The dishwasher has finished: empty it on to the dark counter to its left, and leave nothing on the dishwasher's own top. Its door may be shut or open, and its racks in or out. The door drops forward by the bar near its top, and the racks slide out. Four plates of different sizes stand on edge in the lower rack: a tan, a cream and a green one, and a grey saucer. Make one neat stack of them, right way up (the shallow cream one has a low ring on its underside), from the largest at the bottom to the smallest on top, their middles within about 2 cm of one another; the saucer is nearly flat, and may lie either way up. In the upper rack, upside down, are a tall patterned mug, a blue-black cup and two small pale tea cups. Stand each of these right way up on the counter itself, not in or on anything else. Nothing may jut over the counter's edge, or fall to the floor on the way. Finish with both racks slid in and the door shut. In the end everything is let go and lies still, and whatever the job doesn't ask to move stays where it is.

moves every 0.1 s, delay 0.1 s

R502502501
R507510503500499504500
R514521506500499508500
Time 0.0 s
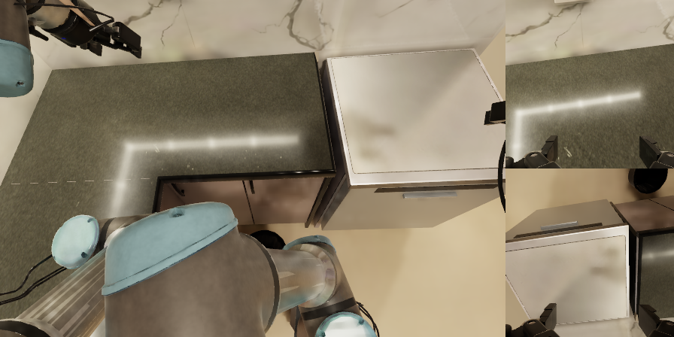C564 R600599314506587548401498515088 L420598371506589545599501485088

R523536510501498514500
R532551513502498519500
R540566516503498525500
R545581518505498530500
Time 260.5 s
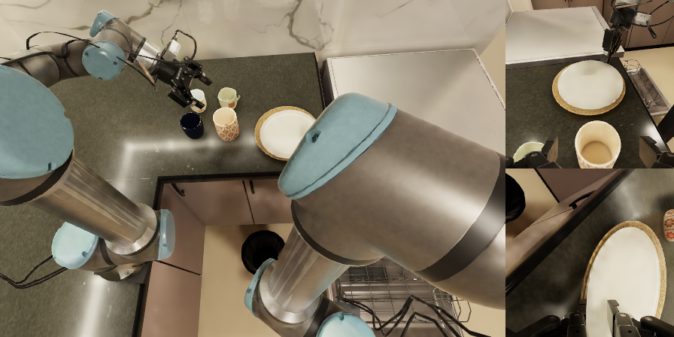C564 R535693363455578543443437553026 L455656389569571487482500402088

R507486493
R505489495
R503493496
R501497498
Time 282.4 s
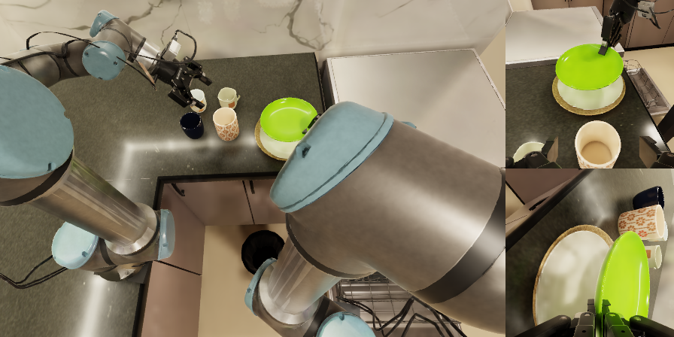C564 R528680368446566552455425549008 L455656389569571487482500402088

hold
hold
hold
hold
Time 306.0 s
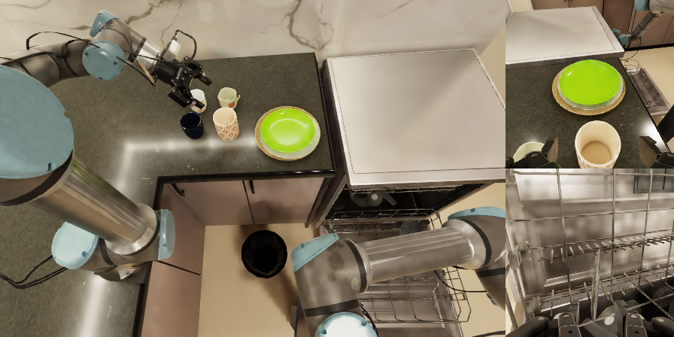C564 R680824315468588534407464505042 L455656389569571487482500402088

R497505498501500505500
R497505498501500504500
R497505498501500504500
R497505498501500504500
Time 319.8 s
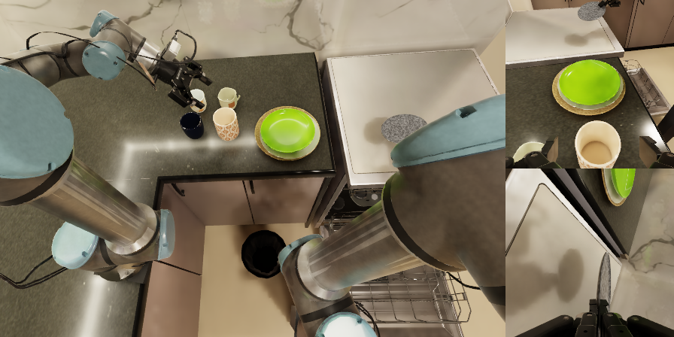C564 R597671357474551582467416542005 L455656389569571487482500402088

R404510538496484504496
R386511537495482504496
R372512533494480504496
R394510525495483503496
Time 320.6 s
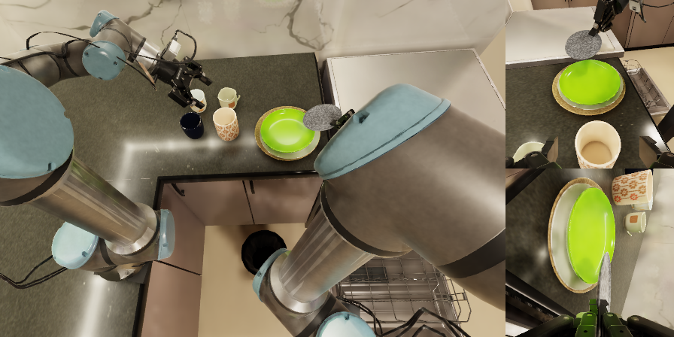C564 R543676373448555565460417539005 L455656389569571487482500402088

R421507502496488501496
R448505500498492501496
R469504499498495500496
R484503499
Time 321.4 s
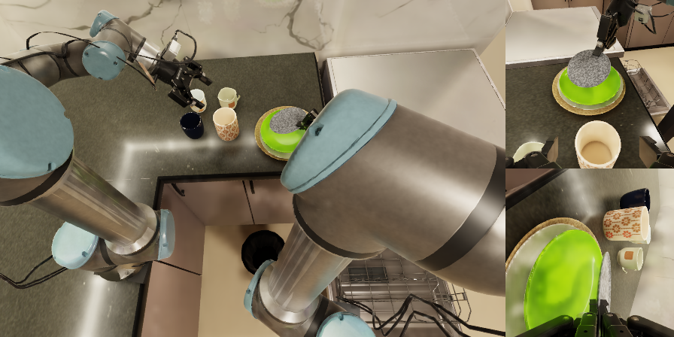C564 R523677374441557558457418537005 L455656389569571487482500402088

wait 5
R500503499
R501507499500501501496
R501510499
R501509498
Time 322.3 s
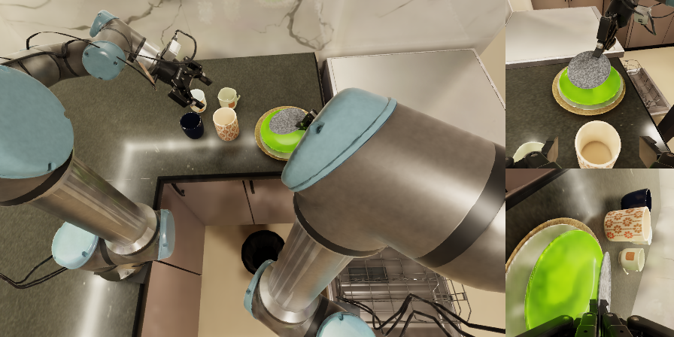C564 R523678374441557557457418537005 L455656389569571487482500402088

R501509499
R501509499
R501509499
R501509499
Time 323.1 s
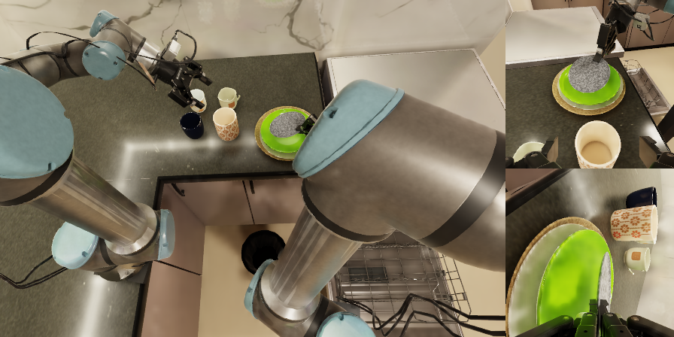C564 R523683374441557558458418538005 L455656389569571487482500402088

R501506499
R501505499
R501505499
R500504499500500501496
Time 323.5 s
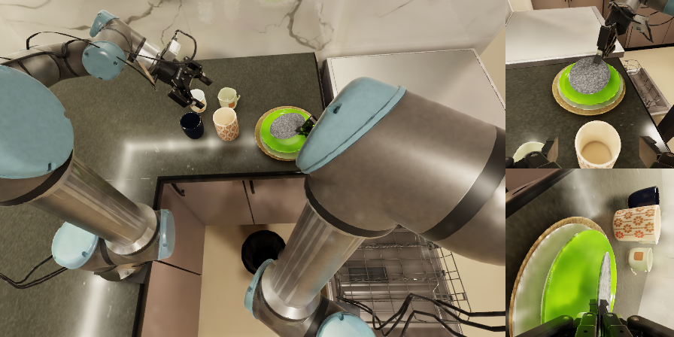C564 R524684374441557558458418538005 L455656389569571487482500402088

R500504499
R500504499
R500504499
R500504499
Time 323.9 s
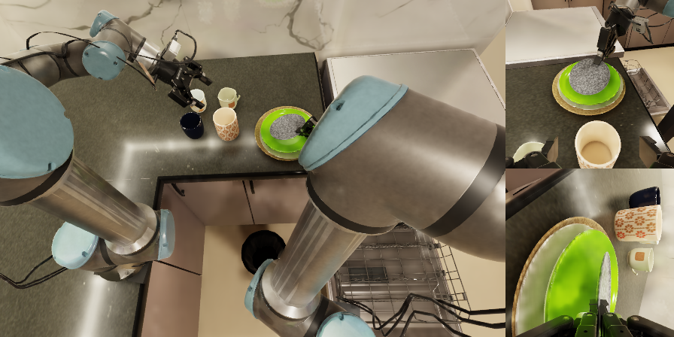C564 R524685374441556558458417538005 L455656389569571487482500402088

R500504500
R501504500
R501504500
R501504500
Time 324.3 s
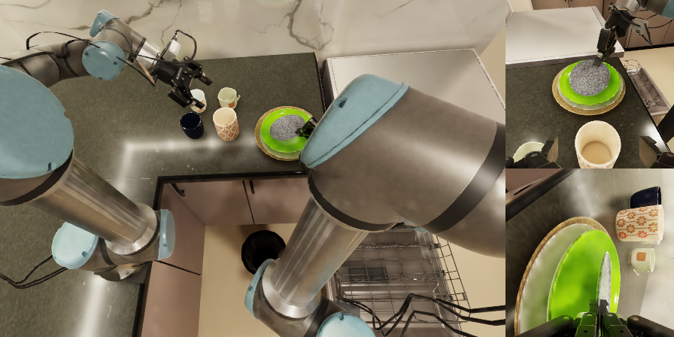C564 R524687373441556558458417538005 L455656389569571487482500402088

R501503500
R500501500
R500500500
hold
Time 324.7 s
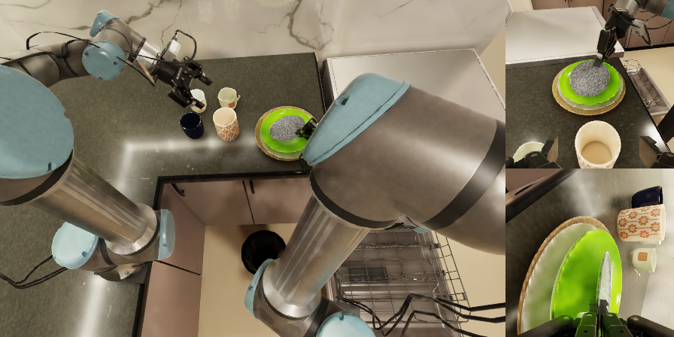C564 R524687373441556558458417538005 L455656389569571487482500402088

R500500499500501501526
R500500499500501501526
R500500499500501501526
R500500500500500500526
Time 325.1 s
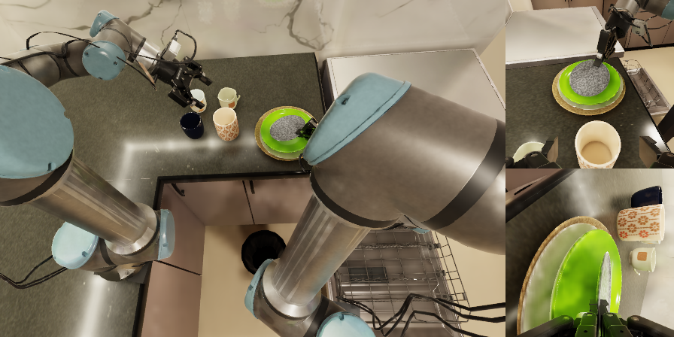C564 R524687373441556558459417538011 L455656389569571487482500402088

R500500500500500500513
hold
hold
hold
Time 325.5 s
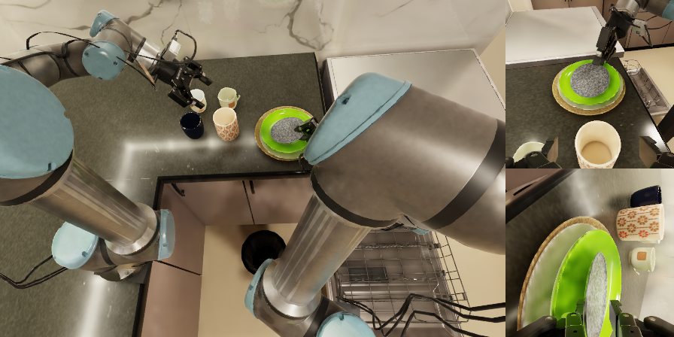C564 R524687373441556558459417538031 L455656389569571487482500402088

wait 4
R500501500498500498500
R500503500497500496500
R500505499492500492500
R501507499489500488500
R504502496488500487500
R507496493488500487500
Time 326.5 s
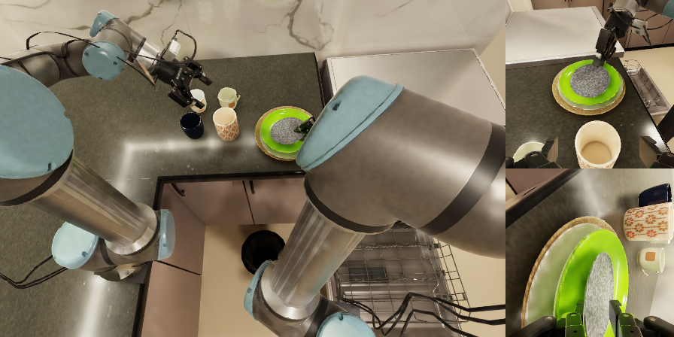C564 R524689373444562555454422543031 L455656389569571487482500402088

R510490491489500488500
R509490492492500491500
R509489491495500494500
R509490491497500497500
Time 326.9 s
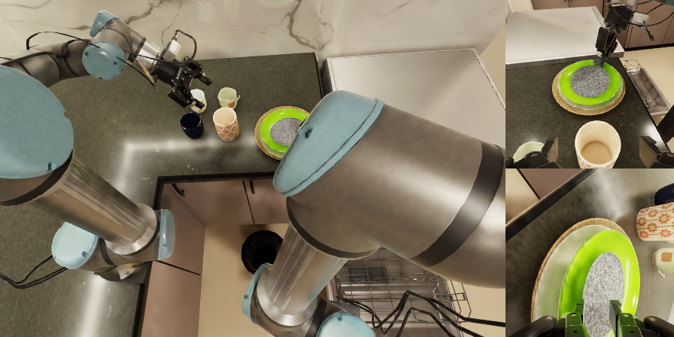C564 R526687371451572548447431550031 L455656389569571487482500402088

R510492490
R511494490
R511496490
R510497491
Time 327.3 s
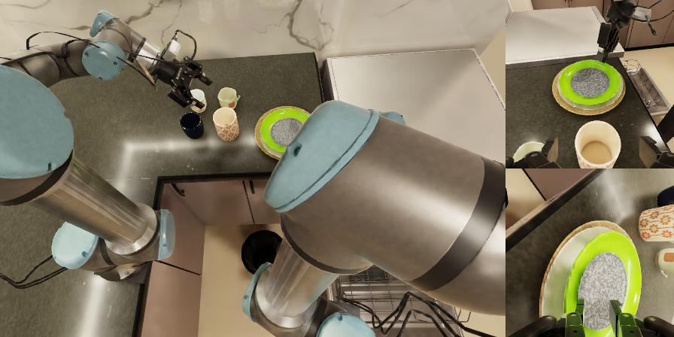C564 R528685369452574547446433551031 L455656389569571487482500402088

R508498492
R506498494
R506494493
R507489493
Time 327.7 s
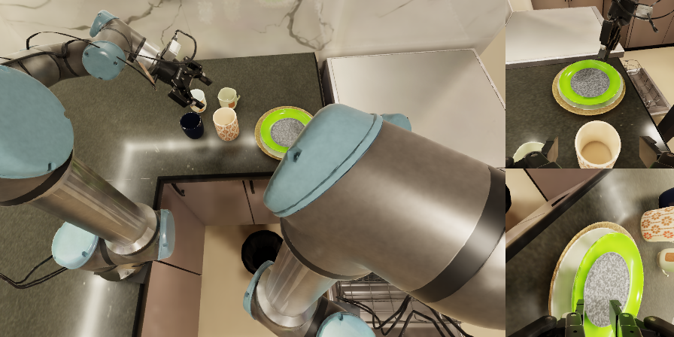C564 R530685367452575546446433551031 L455656389569571487482500402088

R508485492
R508485493
R506488494
R504492496
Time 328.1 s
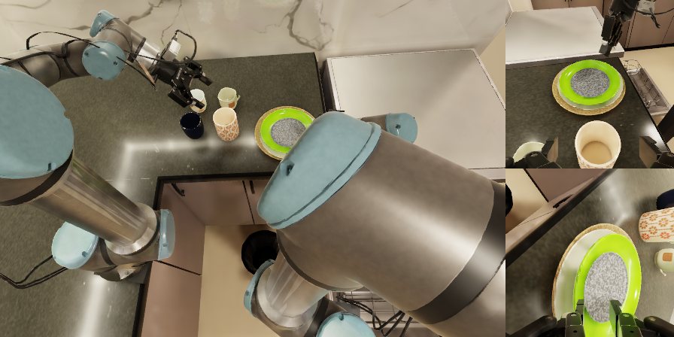C564 R532682365452575546446433551031 L455656389569571487482500402088

R502495498
R501498499
hold
hold
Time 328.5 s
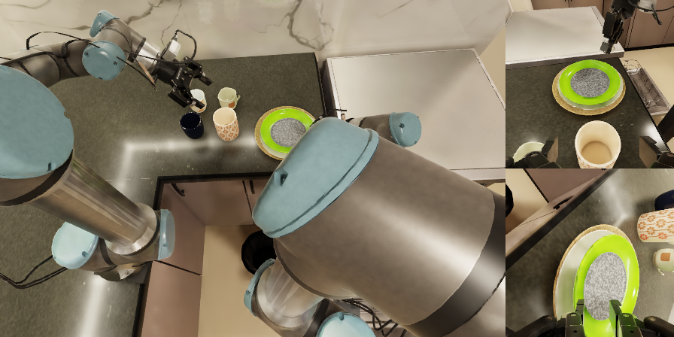C564 R532681365452574547446433551031 L455656389569571487482500402088

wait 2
R505501499
R520504498501501498500
R542508495502502497500
R569513489502504495500
R597519481503506494500
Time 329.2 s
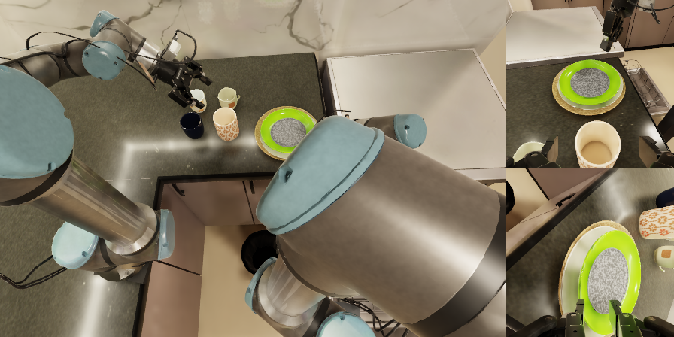C564 R537681364453574548446433551031 L455656389569571487482500402088

R621524469503507492500
R599520472503506494500
R612522460503506493500
R622525446503507492500
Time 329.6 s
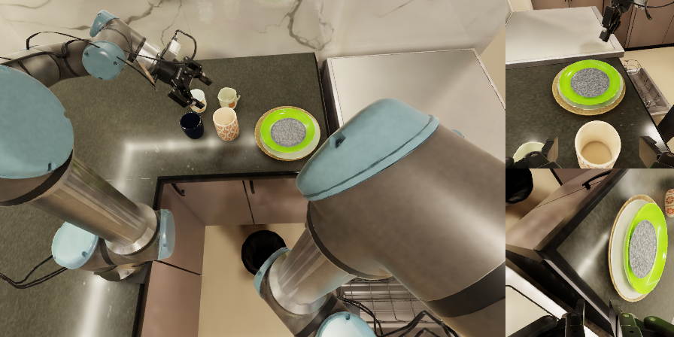C564 R561686358460575552444435552031 L455656389569571487482500402088

R599520454502506493500
R611523437503507492500
R617525421503507491500
R594521433502506493500
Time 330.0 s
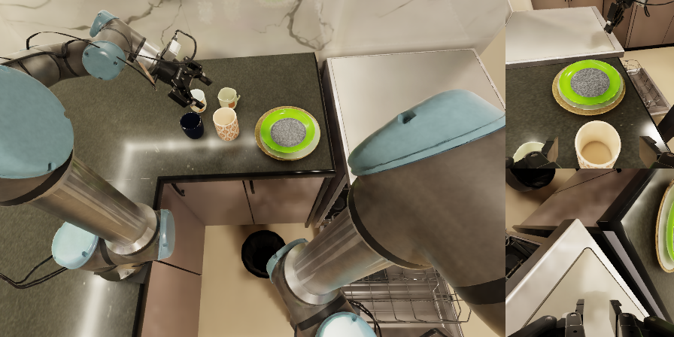C564 R588691346468576556443437553031 L455656389569571487482500402088

R599523416503506492500
R598524402503507492500
R577519419503506493500
R577521406503506493500
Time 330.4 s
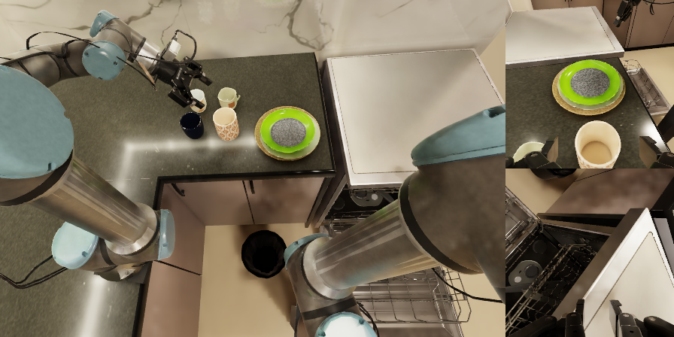C564 R612696326476577559442440555031 L455656389569571487482500402088

R571521399503506492500
R568522390503507492500
R551517412502505494500
R543516414502505494500
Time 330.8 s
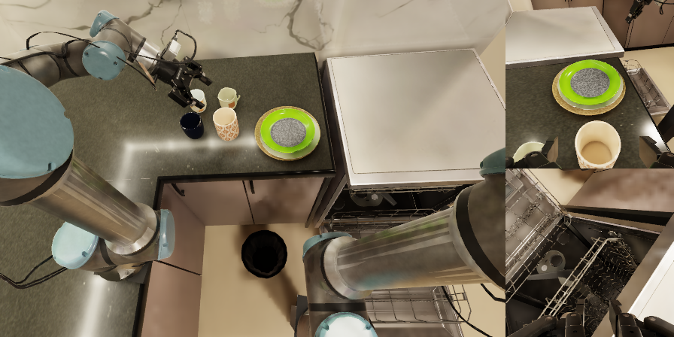C564 R629701302485577562441442556031 L455656389569571487482500402088

R534514421502505495500
R527513428502504495500
R520510443502503496500
R513507461501502497500
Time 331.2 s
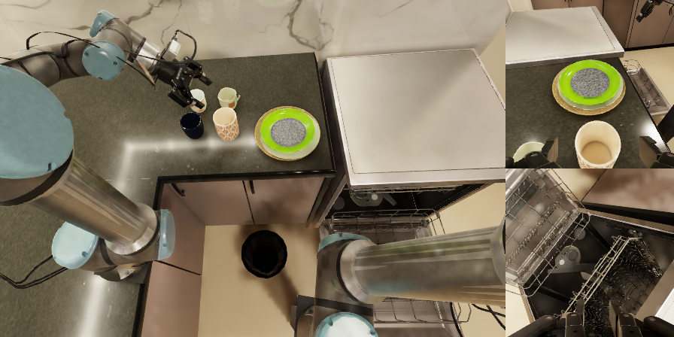C564 R638704282491576564441444558031 L455656389569571487482500402088

R507505477
R504503488
R502502494
R500502497
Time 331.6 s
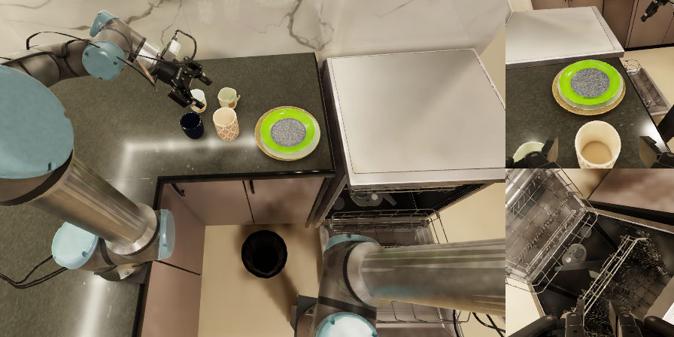C564 R640705275494576565440445558031 L455656389569571487482500402088

R500502499
hold
hold
hold
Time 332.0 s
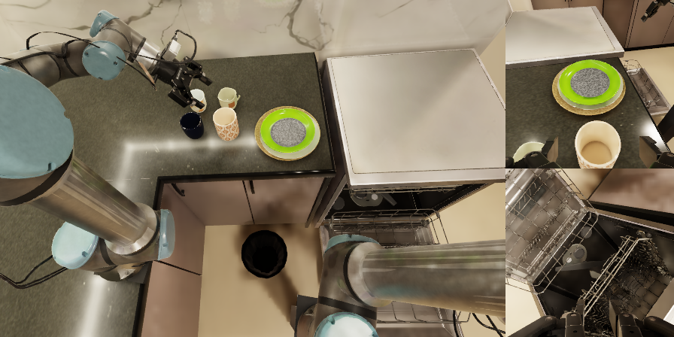C564 R640705275494576565440445558031 L455656389569571487482500402088

R503502498
R509508493500498498500
R518519485500496496500
R529533474500493493500
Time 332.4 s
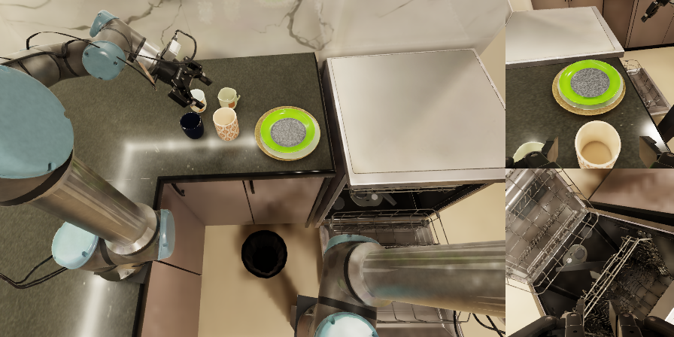C564 R641706274493576565440445558031 L455656389569571487482500402088

R539549462500490490500
R547566451499487487500
R551584441499485485500
R551601432499483483500
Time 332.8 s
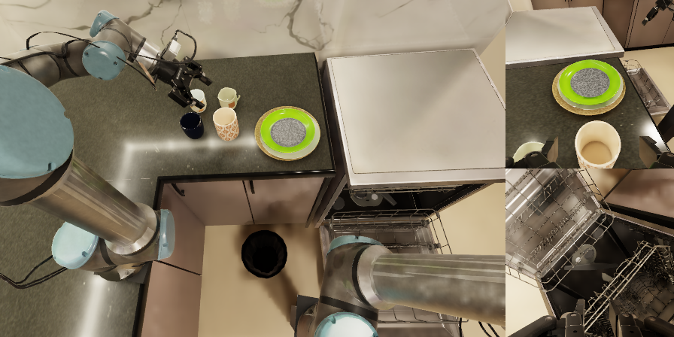C564 R649717266494577564432450553031 L455656389569571487482500402088

R538583446499486486500
R534595442499485485500
R527608439499483484500
R519588451500487487500
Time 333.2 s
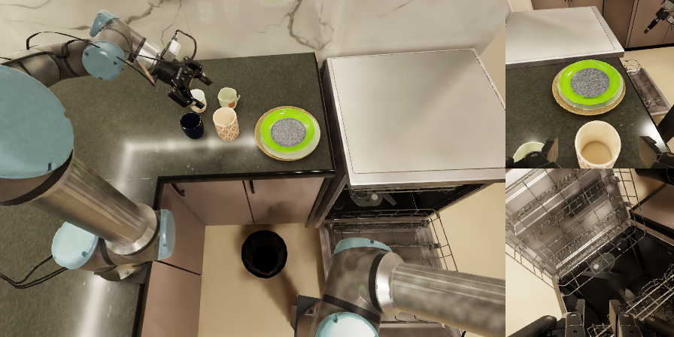C564 R659739251496578562420460544031 L455656389569571487482500402088

R514604446499485486500
R506618445499483485500
R503596456499486488500
R495610455499484486500
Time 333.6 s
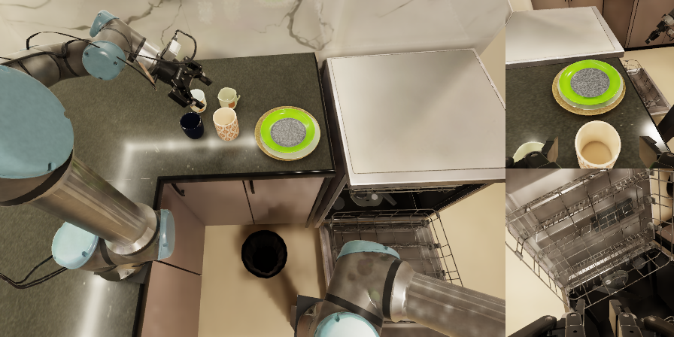C564 R663764238497579561410471534031 L455656389569571487482500402088

R486619456499483485500
R486596466500486488500
R478605467500485487500
R471608471499485487500
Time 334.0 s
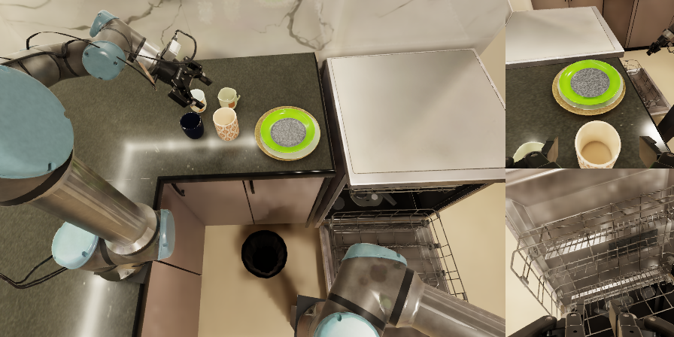C564 R661793226498580560404483520031 L455656389569571487482500402088

R464613475499484487500
R459611479499484487500
R459600485499486488500
R463582491500488490500
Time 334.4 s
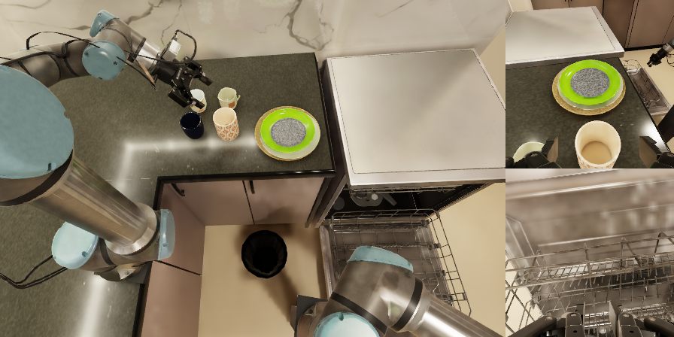C564 R653817221499580559401492509031 L455656389569571487482500402088

R471560495500491493500
R481538498500494495500
R489522499500497497500
R495511499
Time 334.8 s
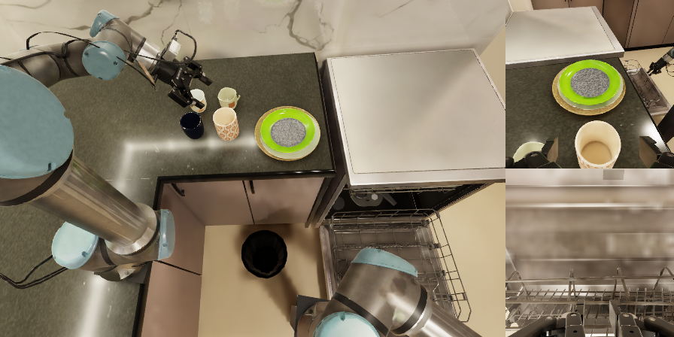C564 R646833220500581559400499501031 L455656389569571487482500402088

R498505499
R499502499
hold
hold
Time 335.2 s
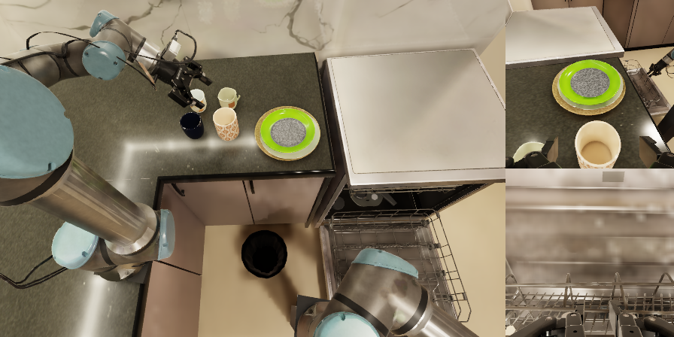C564 R645835219500581559400500500031 L455656389569571487482500402088

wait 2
R500501503500500500470
R500503506500500500470
R500504510500500501470
R500504514
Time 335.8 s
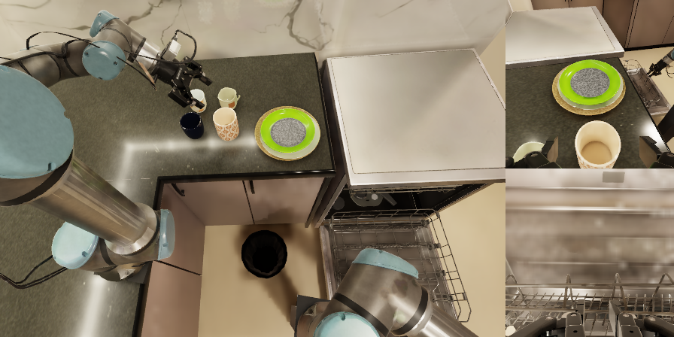C564 R645835220500581559400500500023 L455656389569571487482500402088

R500503518500500501484
R500502521
R500501523
R499500525
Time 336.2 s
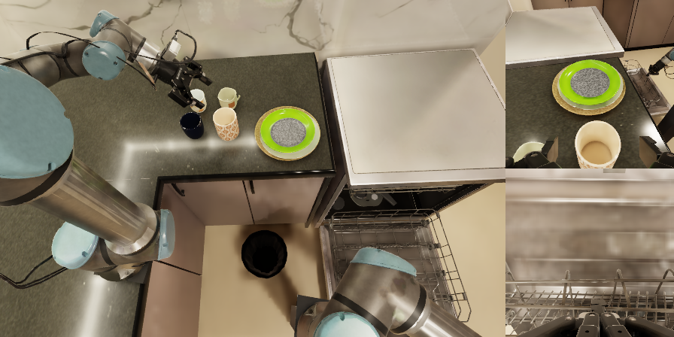C564 R645836223500581559400500500000 L455656389569571487482500402088

R499500525
R498500526
R498500527
R498500527
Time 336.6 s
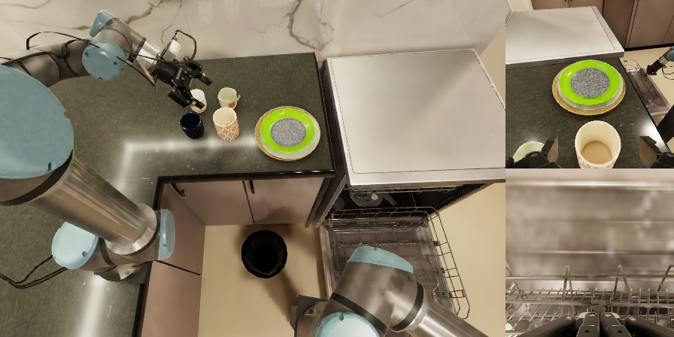C564 R645836229500581559400500500000 L455656389569571487482500402088

R498500527
R498500527
R498500527
R498500527
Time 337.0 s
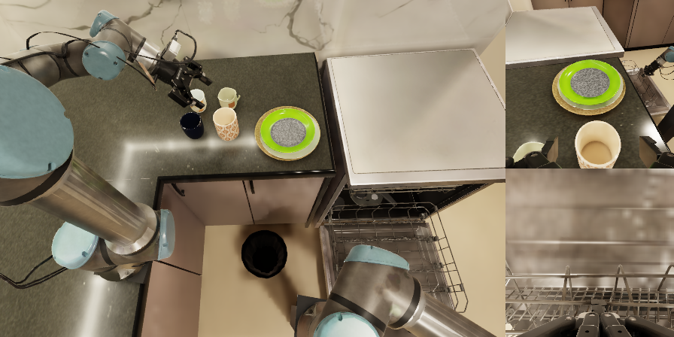C564 R645836235500581559400500500000 L455656389569571487482500402088

R498500528
R498500528
R498500526
R498500526
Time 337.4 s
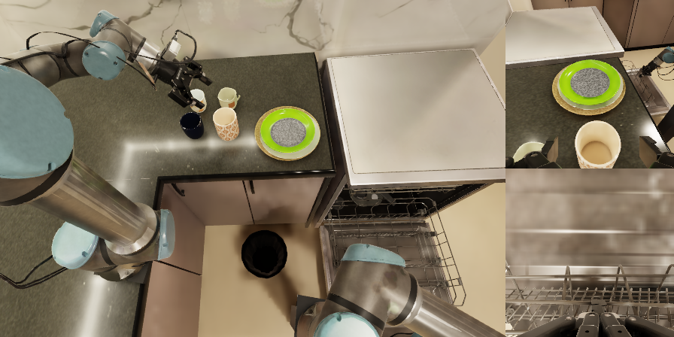C564 R645836241500581559400500500000 L455656389569571487482500402088

R497500526
R497501526
R497501527
R497501527
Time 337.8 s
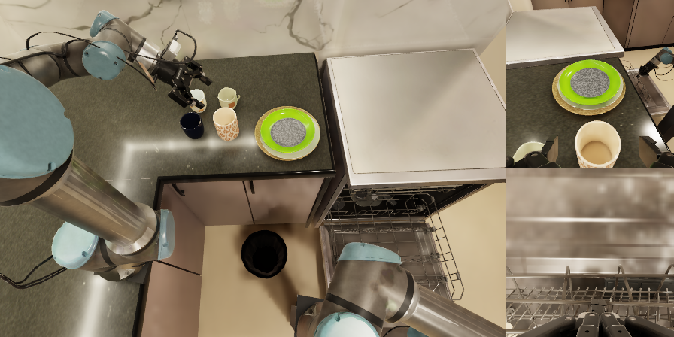C564 R645836247500581559400500500000 L455656389569571487482500402088

R497501527
R497501527
R497500525
R497500525
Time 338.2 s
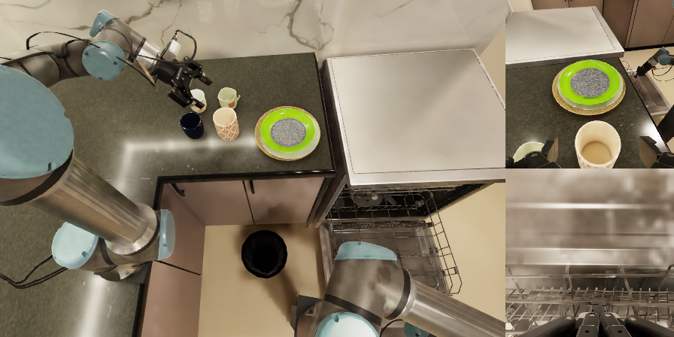C564 R645836252500581559400500500000 L455656389569571487482500402088

R497500525
R497500526
R497500527
R497501527
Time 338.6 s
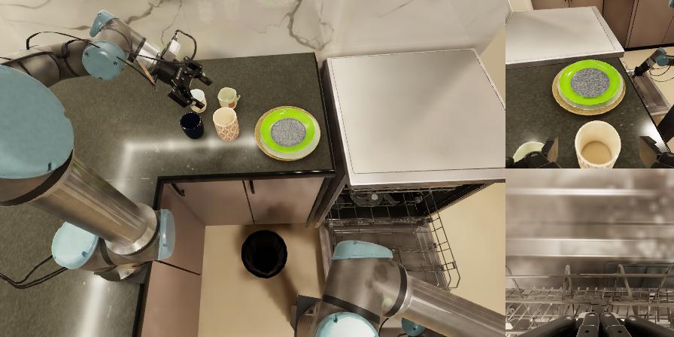C564 R645836259500581559400500500000 L455656389569571487482500402088

R498501527
R498501527
R498501525
R498501525
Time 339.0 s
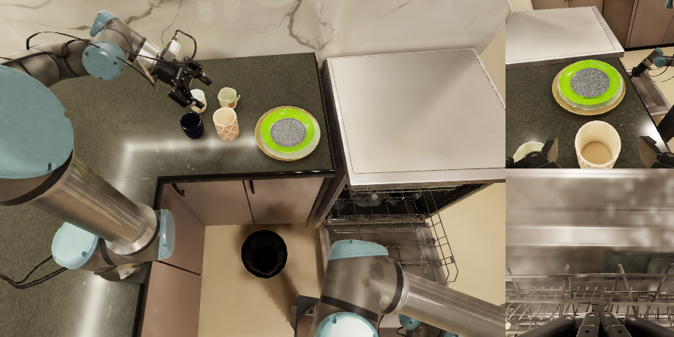C564 R645836264500581559400500500000 L455656389569571487482500402088

R498501525
R498501526
R498501526
R498501526
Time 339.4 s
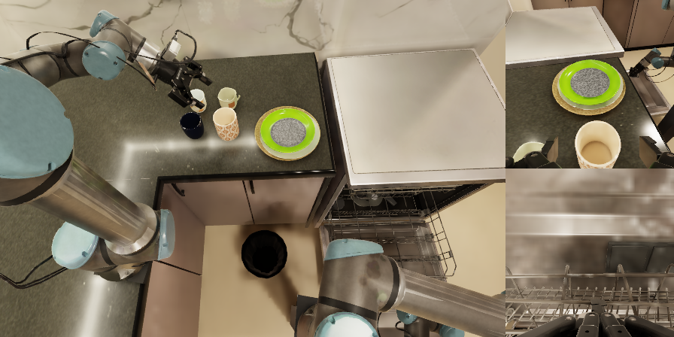C564 R645836271500581559400500500000 L455656389569571487482500402088

R498500526
R497500526
R497500525
R498500525
